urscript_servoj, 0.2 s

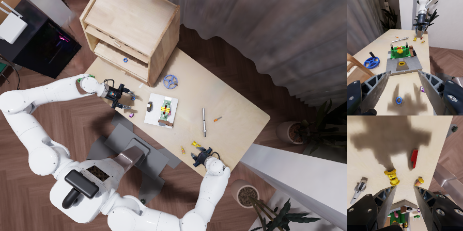R joints 11 -22 -50 -75 -132 7 -58, 371 -350 63, 1 49 -87, -98 19 10, 42. L joints 0 -16 26 -105 -58 3 -39, 393 138 165, 20 -78 -60, -97 -24 -1, 65. Camera 429 -148 1280, 4 3 -100, 58 -81 0
servoj([0.2004, -0.3870, -0.8756, -1.3020, -2.3125, 0.1204, -1.0181]) # right
rq_move(131) # right
servoj([-0.0078, -0.2823, 0.4546, -1.8339, -1.0122, 0.0461, -0.6771]) # left
rq_move(64) # left

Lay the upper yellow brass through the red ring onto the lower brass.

servoj([0.1600, -0.4251, -0.8646, -1.2116, -2.3046, 0.2128, -1.0328]) # right
rq_move(134) # right
